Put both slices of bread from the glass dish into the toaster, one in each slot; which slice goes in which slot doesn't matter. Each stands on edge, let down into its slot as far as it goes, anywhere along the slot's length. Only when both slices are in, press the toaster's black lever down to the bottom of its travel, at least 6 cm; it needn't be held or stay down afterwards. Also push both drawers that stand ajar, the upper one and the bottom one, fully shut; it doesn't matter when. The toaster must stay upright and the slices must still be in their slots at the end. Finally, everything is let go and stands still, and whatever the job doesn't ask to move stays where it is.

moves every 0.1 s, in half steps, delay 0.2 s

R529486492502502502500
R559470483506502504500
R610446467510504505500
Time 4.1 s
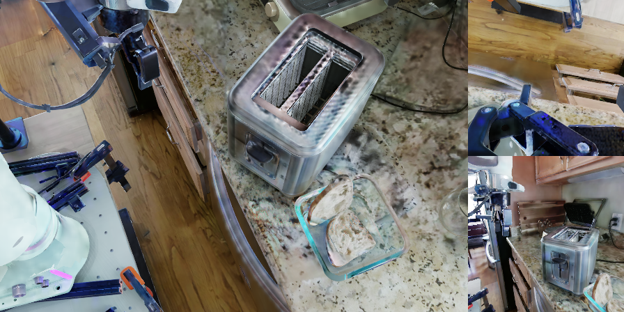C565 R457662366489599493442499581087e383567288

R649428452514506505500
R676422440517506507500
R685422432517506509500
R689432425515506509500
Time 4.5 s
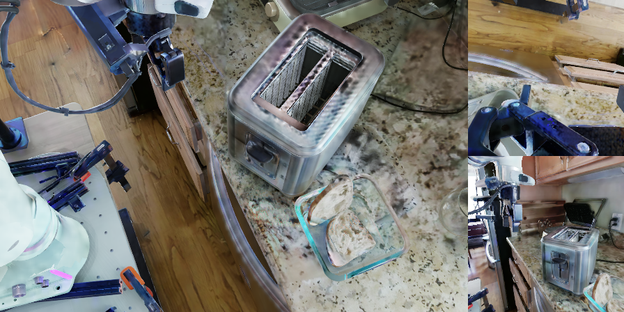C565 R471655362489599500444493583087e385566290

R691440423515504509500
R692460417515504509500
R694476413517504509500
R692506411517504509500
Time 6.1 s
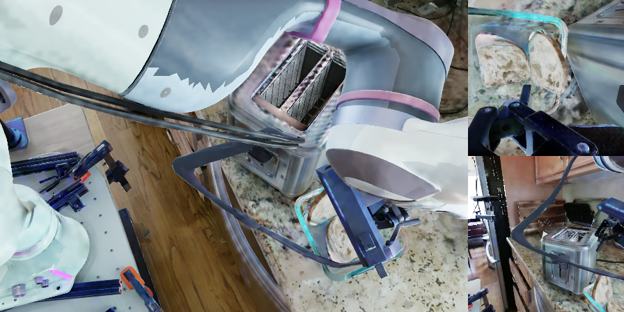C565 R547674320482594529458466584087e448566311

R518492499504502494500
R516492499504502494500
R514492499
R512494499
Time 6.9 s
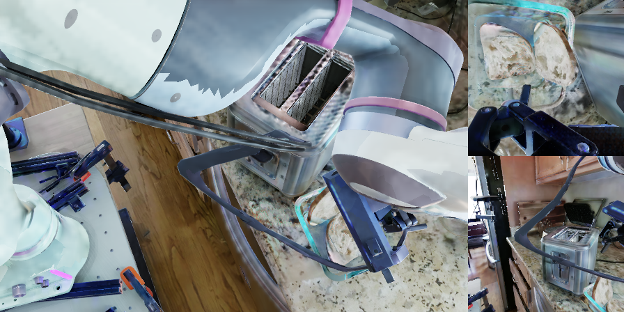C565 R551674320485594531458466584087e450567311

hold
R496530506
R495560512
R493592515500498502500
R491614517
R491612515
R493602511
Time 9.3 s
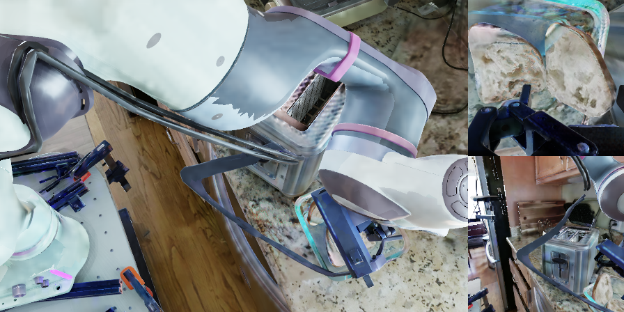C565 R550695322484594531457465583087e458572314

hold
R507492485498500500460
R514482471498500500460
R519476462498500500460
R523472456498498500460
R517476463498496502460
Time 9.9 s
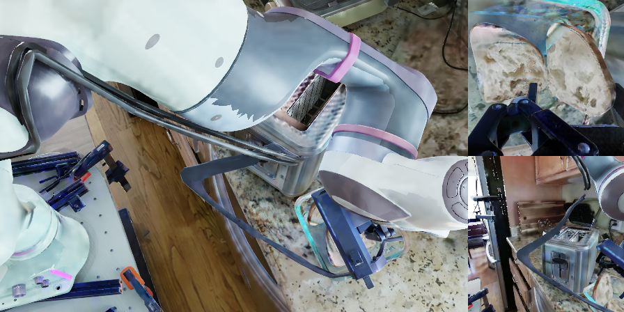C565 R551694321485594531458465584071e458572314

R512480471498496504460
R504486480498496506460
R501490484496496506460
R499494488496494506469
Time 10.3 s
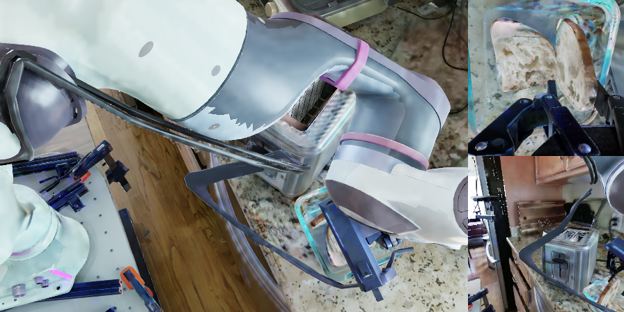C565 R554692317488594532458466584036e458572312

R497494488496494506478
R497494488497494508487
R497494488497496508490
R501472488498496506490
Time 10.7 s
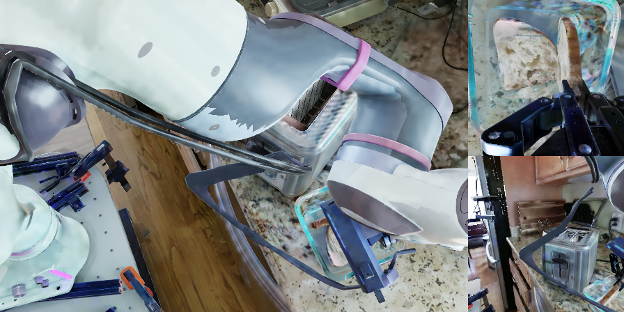C565 R554691317487594532457466584010e458572312

R505452490498498504490
R505414490496500500490
R501380492492502499490
R483372485475504488490
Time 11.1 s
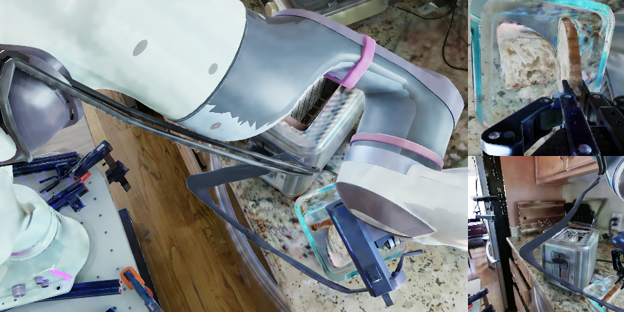C565 R554687315485594531456466583010e457571312

R466380481458504477490
R455410483452504474490
R451442492454504471490
R458476503472504478490
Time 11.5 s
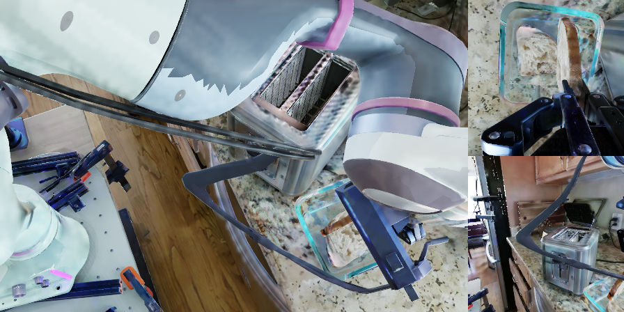C565 R554670310489598516454481587010e448567310

R471498508487502485490
R483508509497502490490
R494512506499504492490
R499510508500504494490
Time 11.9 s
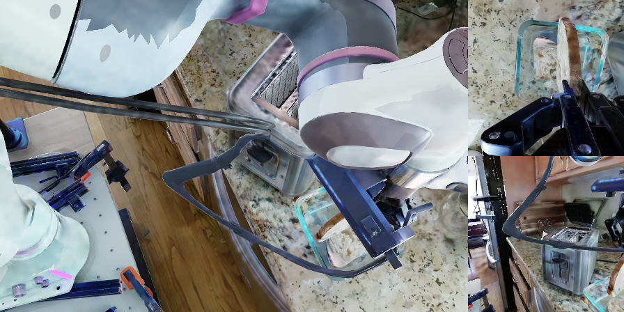C565 R549663308497600500453498588010e436562308

R501508508500504494490
R499504510
R499500508
R496498506
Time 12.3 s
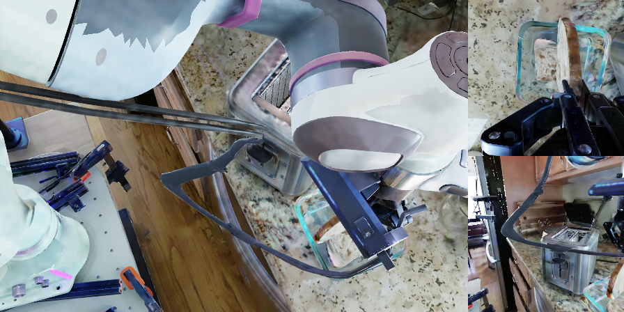C565 R549665308499600500454500589010e435562307

R498496504
hold
hold
hold
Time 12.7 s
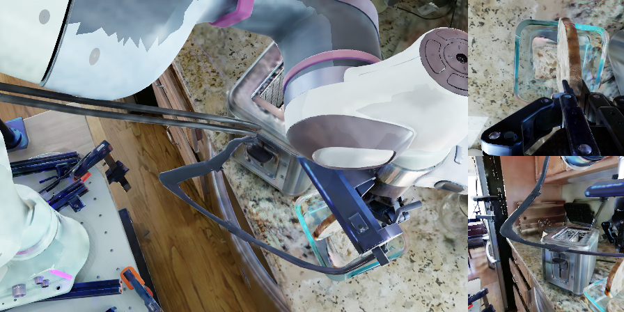C565 R548664309500600500454500589010e434561307

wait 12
R478492502494500502490
R454482504488500507490
R410468509479500512490
R373454516471500514490
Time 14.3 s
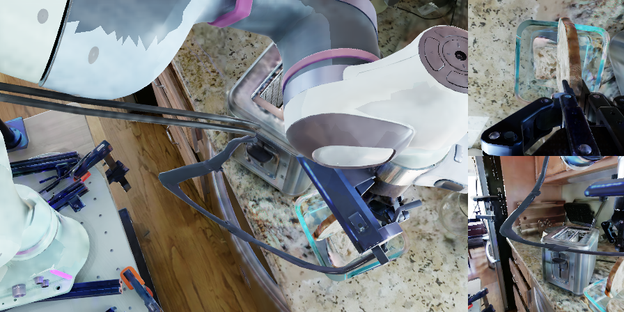C565 R548664309500600498454502589010e433561307

R336450533467500515490
R313452547467500513490
R300468564469500508490
R295482574468498504490
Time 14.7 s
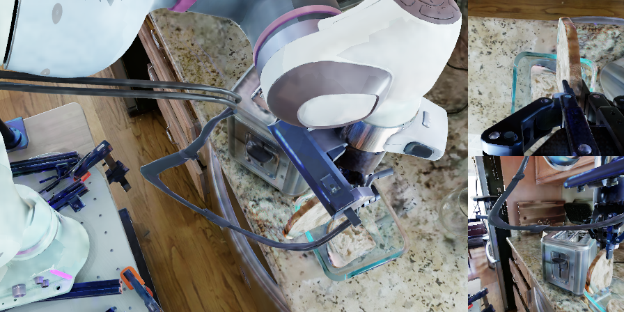C565 R533660312492598482453512588010e425560305

R300502584472496500490
R306518589474494498490
R321538596479492494490
R333552599481490491490
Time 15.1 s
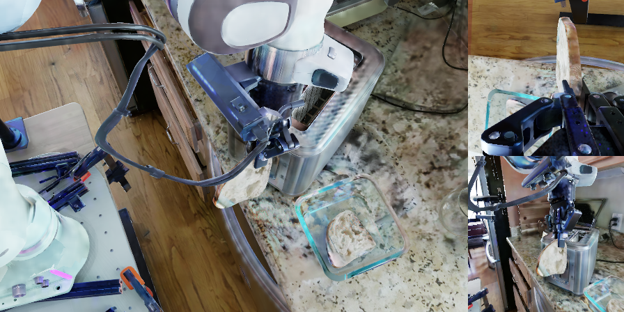C565 R507658325489594466451524584010e409559302

R352572604487492491490
R366588611491494491490
R391610617497494490490
R407628622501494490490
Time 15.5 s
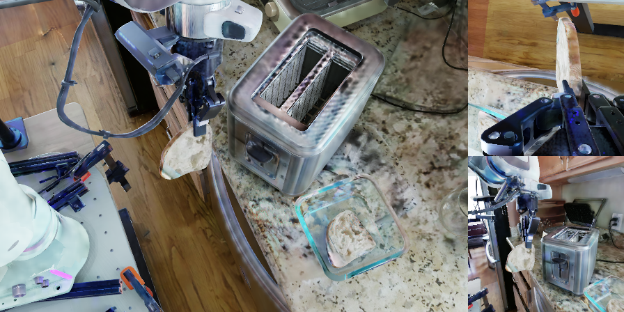C565 R484666342496589455448537577010e402560301

R421646624505496492490
R429658624505498492490
R435666621510500493490
R443672619511502491490
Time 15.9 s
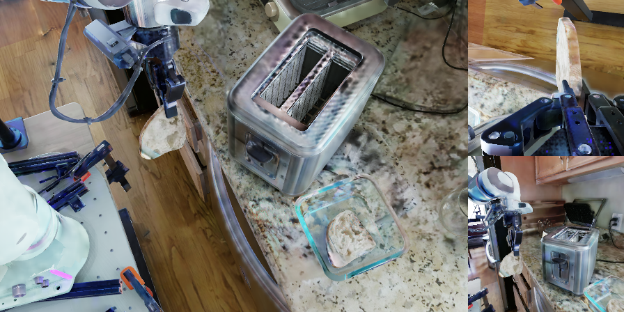C565 R470683359507589455447542574010e406560308

R449676614513502491490
R451678614517502491490
R448678608519504490490
R444678603519506492490
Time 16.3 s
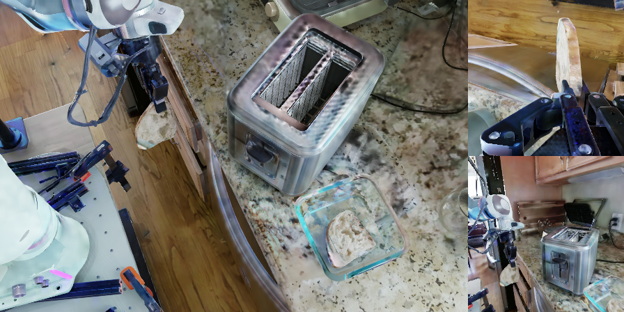C565 R462707375514591461449541576010e421562324

R445676589519508492490
R452672576517508491490
R469670565517508487490
R482666558517508483490
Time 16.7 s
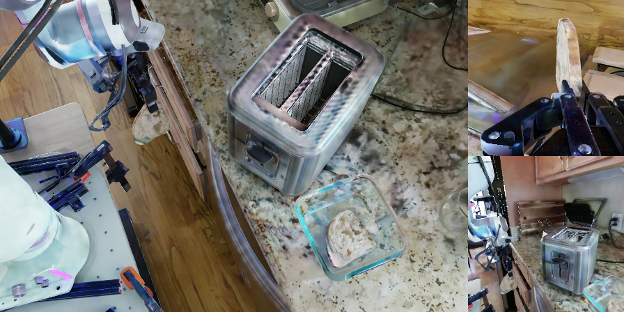C565 R452734390520594473452534581010e437574346

R496654550514506479490
R508644546514504475490
R519624543514502473490
R529606540514500473490
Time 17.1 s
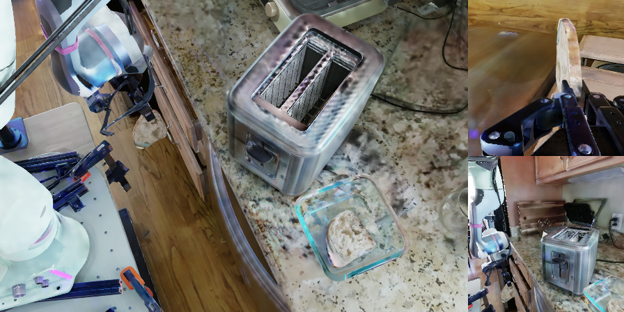C565 R448753396527594479456532584010e441587361

R541578537514498473490
R553556534514496473490
R561530533512498473490
R565514531512498473490
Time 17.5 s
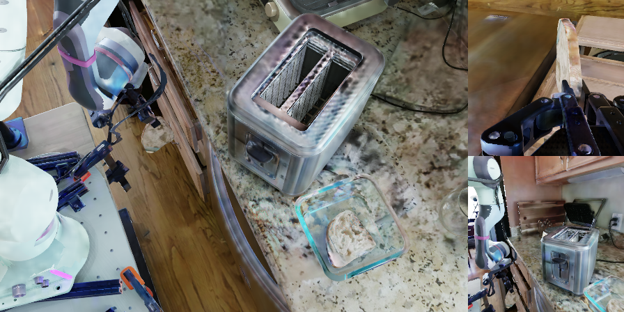C565 R450767400539591486459531586010e436600373

R564502529510500473490
R564498527510500475490
R560496525508500477490
R566496529508500477490
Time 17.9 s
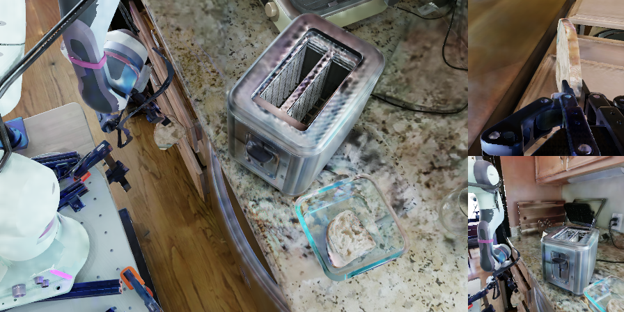C565 R456771404547588491462529588010e433604377

R566496529506500479490
R566496529504500480490
R556494524503498484490
R548494518503498486490
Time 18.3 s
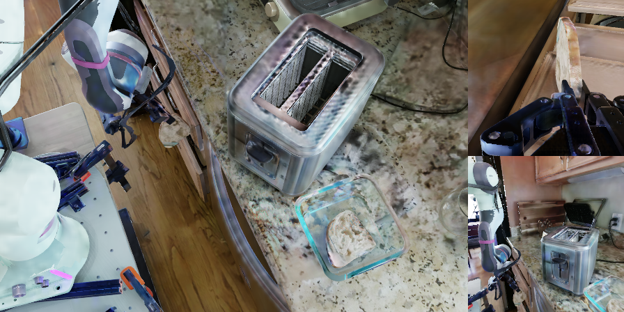C565 R459771406552585494464528589010e432606378

R539494515503498488490
R533492513501500488490
R531492512501500488490
R531492512501500488490
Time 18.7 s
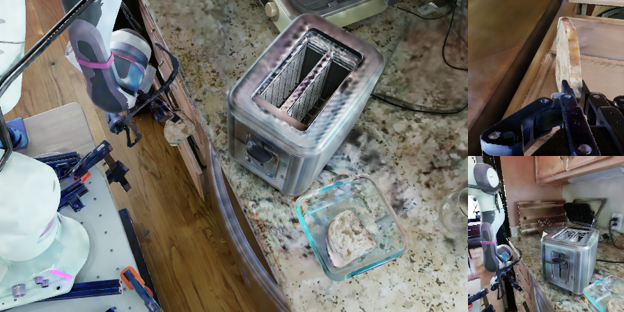C565 R462771407553584495464528589010e432607378

R529492512501500490490
R525492508499500492490
R521492506500500494490
R520492504
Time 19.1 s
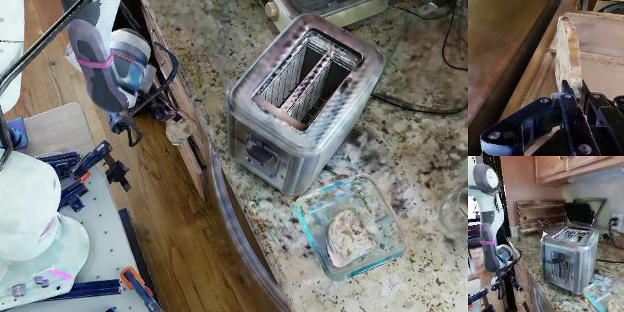C565 R463771408555583495464529589010e432607379

R518494501
R516496499
R514496497
R514496495
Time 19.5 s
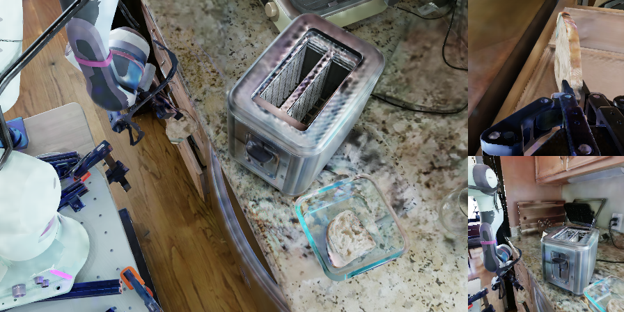C565 R464771409557582496464529589010e431607379

R514496495
R514498495
R504500494
R496502494500502500490
R480510496500504504490
R463518495502504506490
R446540502503504512490
R431558509501504518490
R419588518502504524490
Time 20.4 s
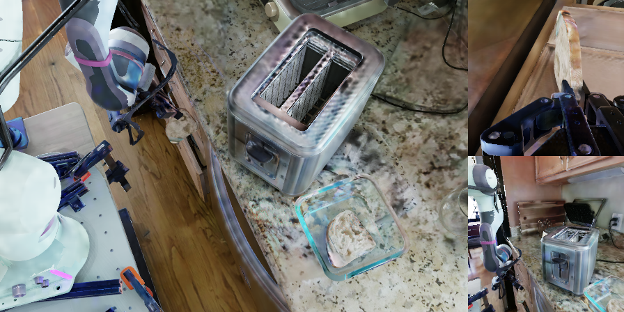C565 R463771409557582496465528590010e431608379

R415610523500504530490
R420634524500502532490
R426652524501502534490
R443670514501498534490
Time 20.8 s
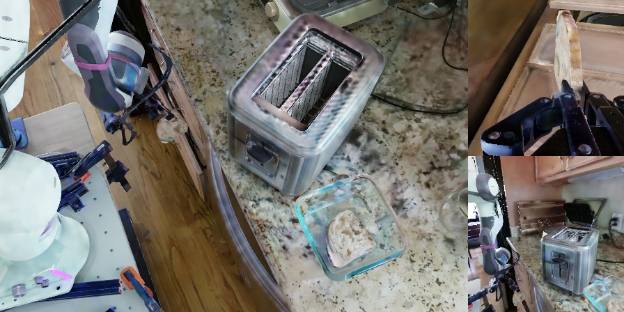C565 R456780413552585498463525590010e430616382

R454682506501494534490
R473680482498488532490
R485674463498486530490
R496654446496484526490
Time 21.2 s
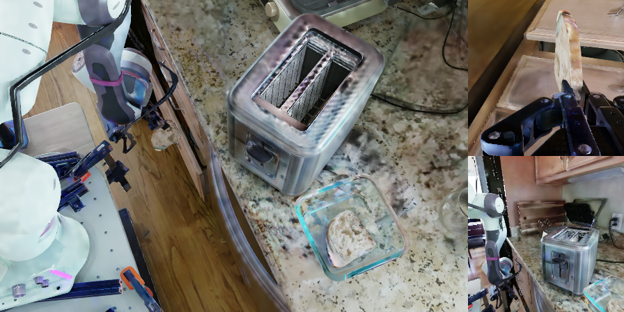C565 R450804415543591500457520588010e433637385

R501636438496484522490
R499614436495486516490
R495596438495488514490
R496578446495490508490
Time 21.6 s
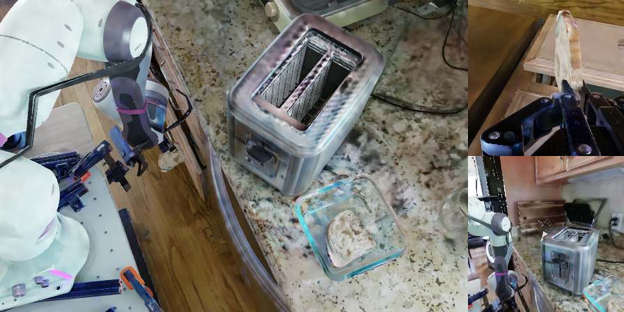C565 R454824406537593500448521583010e438655383

R498564454496492506490
R508544473498494502490
R517530489500496498490
R522518502502498496490
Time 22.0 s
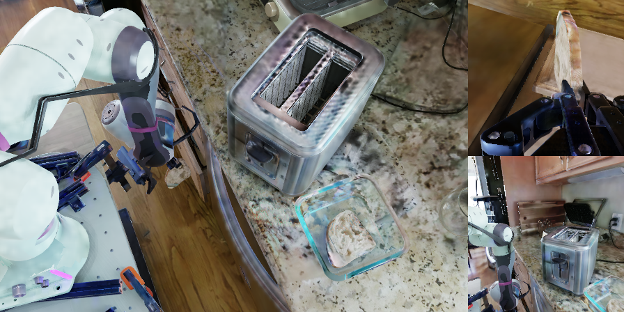C565 R457833400538592500444523579010e439664381

R523508510502498494490
R521506512504500494490e515508491
R525504516503500492490e517508491
R534504519503502492490
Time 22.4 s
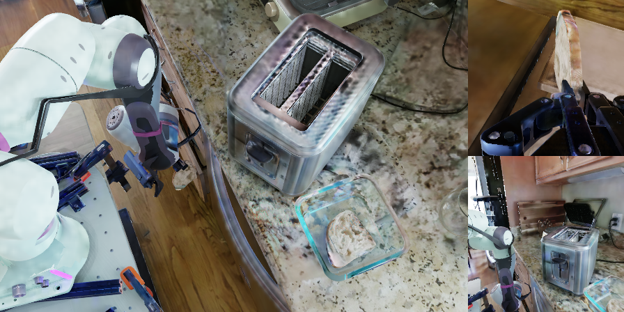C565 R462836400542591502443525578010e439668379

R536504523505504492490
R532504522504504494490
R525504518504504496490
R515504511
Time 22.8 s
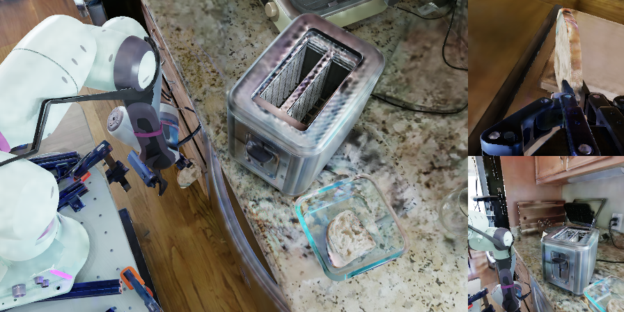C565 R466836402547588504444526579010e439669379

R504504506
R498502502
R496502502
R496502500
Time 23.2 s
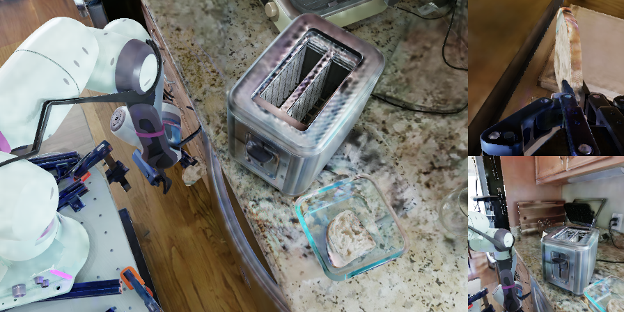C565 R469836404549587505445527579010e440669378

R494502500
R494502500
R494502500
R490492507
R485482513500504502490
R473466520502506504490
R460450527502508504490
R450434532502512506490
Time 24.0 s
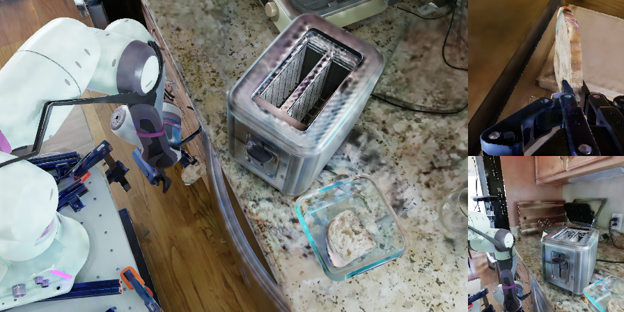C565 R468836405549587505446526580010e440669378

R446422528500516506490
R440406523501520508490
R431396513499522508490
R424374506499524508490
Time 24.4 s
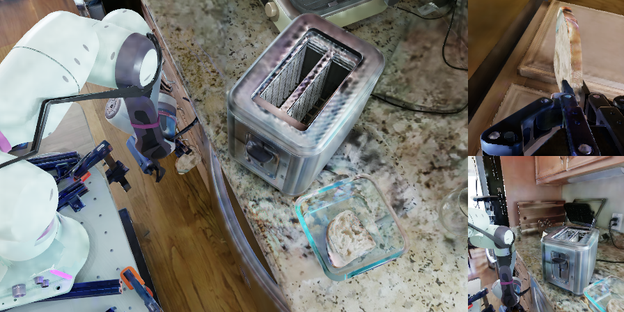C565 R463829414547588507450520584010e440662380

R418356500496528506490e496348522
R429330485496530504490e497324514
R440312471494532502490
R464304445492532503490
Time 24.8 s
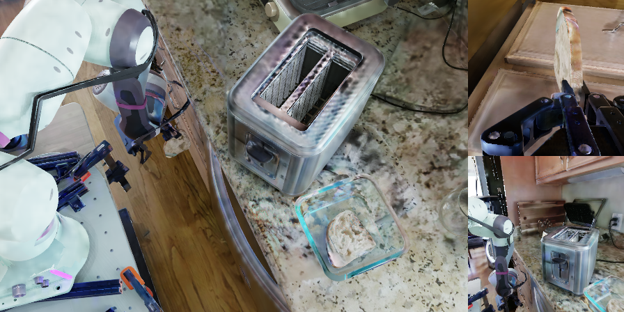C565 R456816420545589505458517589010e440651383

R482304425490530503490
R495316410488528507490
R498326402487526509490
R496338396485524515490
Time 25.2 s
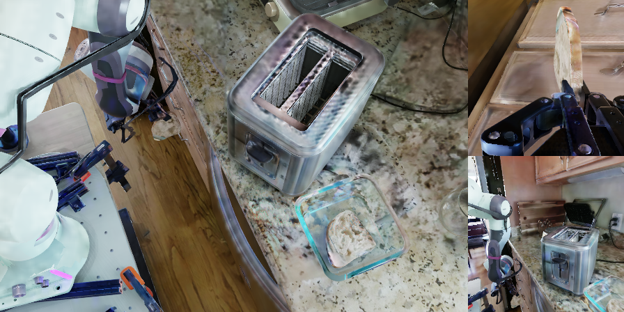C565 R452793421545589499470516594010e440629382

R492348396485522517490
R482348393486518521490
R474346392488516525490
R463330390488514531490
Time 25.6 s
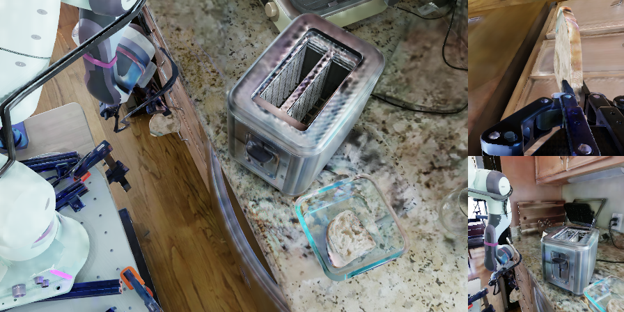C565 R455773413540591490481519596010e444608375

R457316389487512535490
R464298394487510539490
R472288402489506541490
R494286416493500537490
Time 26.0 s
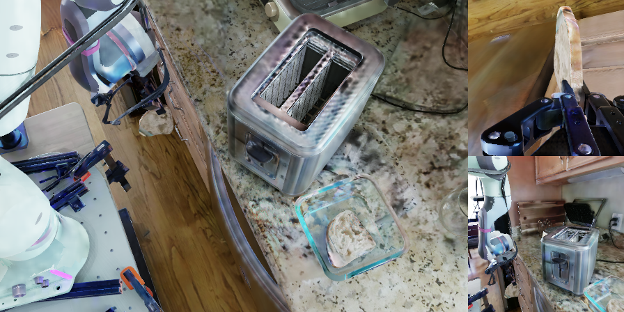C565 R454753402527594480485524596010e447590360

R512288425494494533490
R525292440498484524490
R531294454500478522490
R540298467507474517490
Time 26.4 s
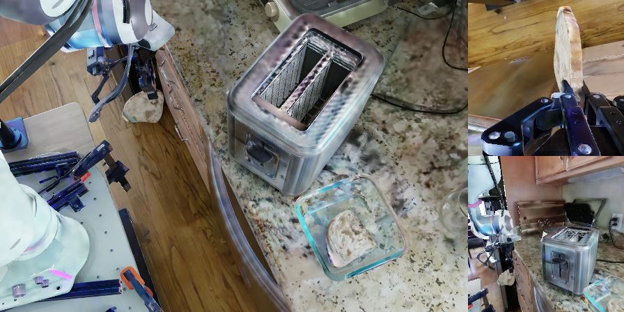C565 R455723396505597476481524595010e438570337

R546300476513472515490
R559304485519470513490
R569308491523468510490
R578314492527468510490
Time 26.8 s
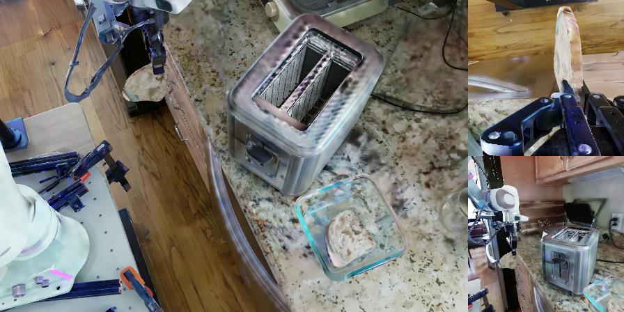C565 R464691393498598480465518592010e416561321

R580322494531468510490
R587332489533466508490
R595340487535466507490
R607356478535464505490
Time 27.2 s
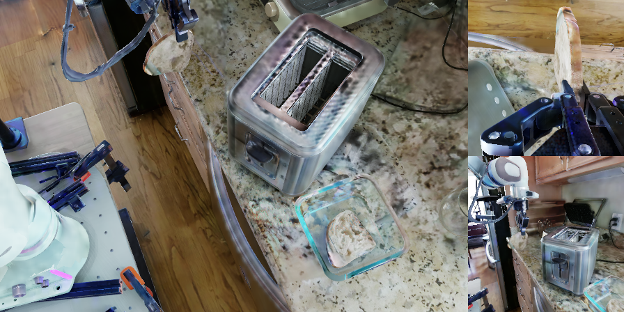C565 R478667392498599490451508587010e407560312

R618370473536462503490
R633398462534462499490
R645420455534464495490
R647456453530466496490
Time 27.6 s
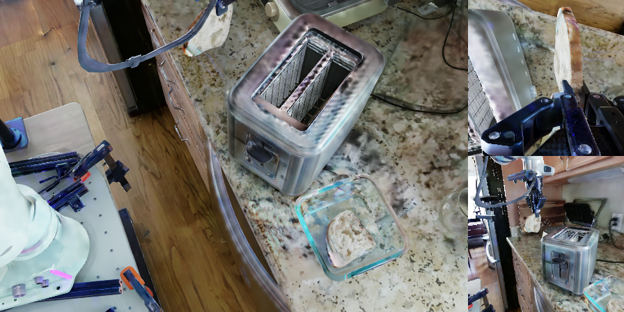C565 R497644386500600505436496577010e406559307

R649484454528468494490
R628504466522474494490
R611514479519480492490
R570514501514488495490
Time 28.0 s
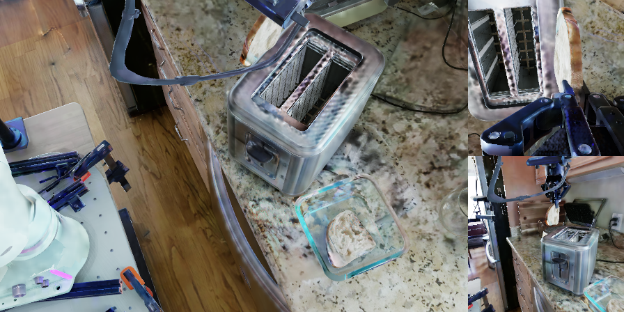C565 R518636375501599517424490564010e412559306

R539508515512494497490
R520502523510498497490
R510498523510500497490
R508496521510500497490
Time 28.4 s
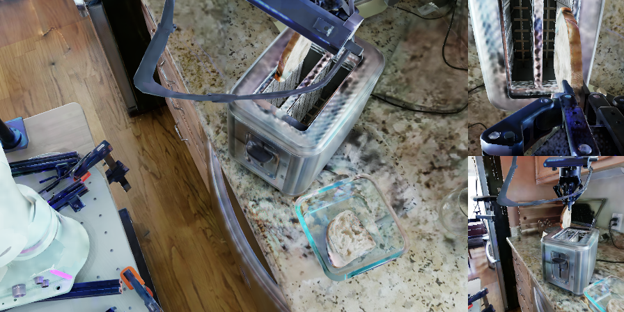C565 R528638371501598520419489558010e419559308

R508498519510500497490
R505500516508500497490
R503502510
R500504504
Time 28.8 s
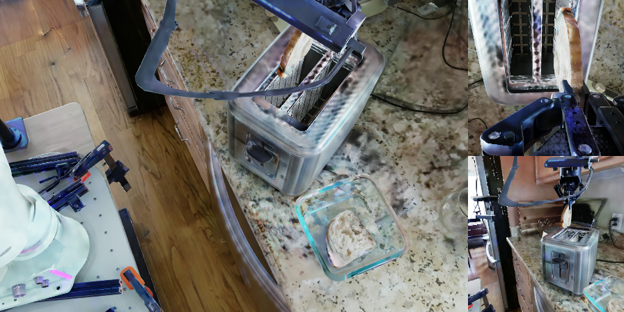C565 R529637373502597523419488557010e419559308

R498506500
R498506498
R498504498
R498502498
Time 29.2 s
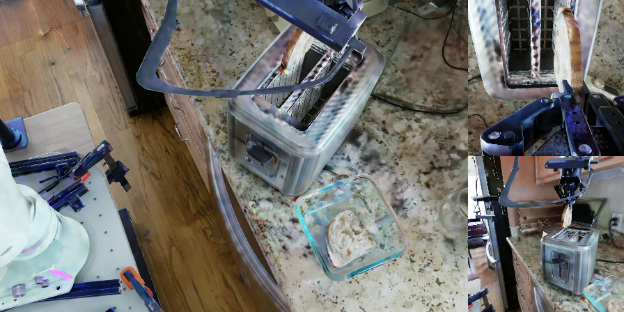C565 R530637374503597525419488557010e420559308

hold
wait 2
R500524498
R500548498504502498490
R500576496
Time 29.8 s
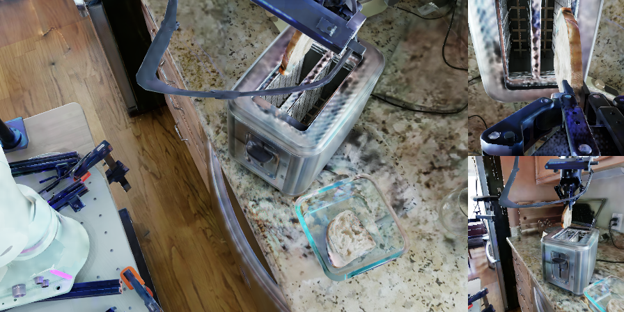C565 R530638374503597525419488557010e420559308

R500592496
R500600496
R500602500
R500592502
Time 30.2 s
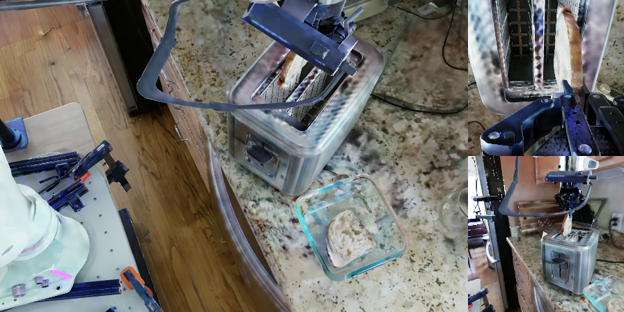C565 R530648373504596526419487558010e421559308

R502582502
R502552502
R502526502
R502506502
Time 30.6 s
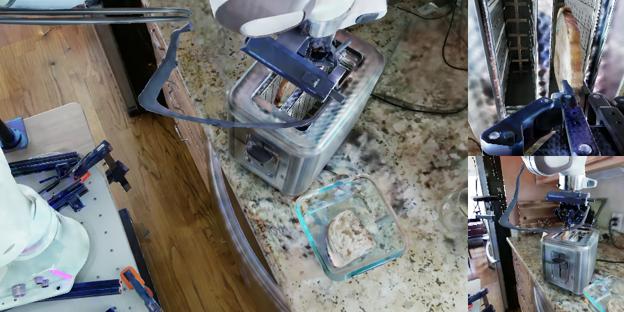C565 R530662373504596526419487558010e424560310

R502496504
R502496504
R502496502
R502496502
